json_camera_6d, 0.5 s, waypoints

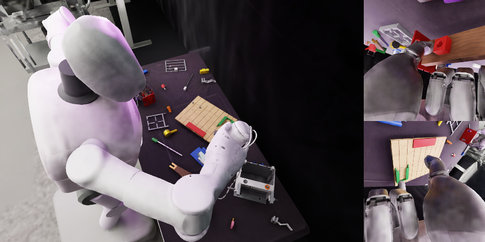R 177 58 1026, -39 30 87, -90 8 -44, 60, tips -59 -60 199, -56 -133 199, -27 -77 97, -7 -80 91, 11 -88 81. L -188 -128 1316, 41 72 56, 80 -58 16, 11, tips -44 85 189, -44 104 190, -27 77 97, -6 80 92, 12 87 83. Camera 1063, -1 -56 -83
{"right": {"position": [0.177, 0.058, 1.026], "rotation": [0.203, 0.950, -0.236, -0.896, 0.083, -0.435], "gripper": 0.060, "thumb": [-0.059, -0.060, 0.199], "index": [-0.056, -0.133, 0.199], "middle": [-0.027, -0.077, 0.097], "ring": [-0.007, -0.080, 0.091], "little": [0.011, -0.088, 0.081]}, "left": {"position": [-0.188, -0.128, 1.316], "rotation": [-0.439, -0.378, 0.815, 0.799, -0.579, 0.162], "gripper": 0.011, "thumb": [-0.044, 0.085, 0.189], "index": [-0.044, 0.104, 0.190], "middle": [-0.027, 0.077, 0.097], "ring": [-0.006, 0.080, 0.092], "little": [0.012, 0.087, 0.083]}}

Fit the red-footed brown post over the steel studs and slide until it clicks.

{"right": {"position": [0.175, 0.053, 1.031], "rotation": [0.190, 0.956, -0.225, -0.894, 0.073, -0.443], "gripper": 0.060, "thumb": [-0.059, -0.060, 0.199], "index": [-0.056, -0.133, 0.199], "middle": [-0.027, -0.077, 0.097], "ring": [-0.007, -0.080, 0.091], "little": [0.011, -0.088, 0.081]}, "left": {"position": [-0.184, -0.138, 1.301], "rotation": [-0.459, -0.336, 0.822, 0.785, -0.588, 0.198], "gripper": 0.000, "thumb": [-0.044, 0.085, 0.189], "index": [-0.044, 0.104, 0.190], "middle": [-0.027, 0.077, 0.097], "ring": [-0.006, 0.080, 0.092], "little": [0.012, 0.087, 0.083]}}
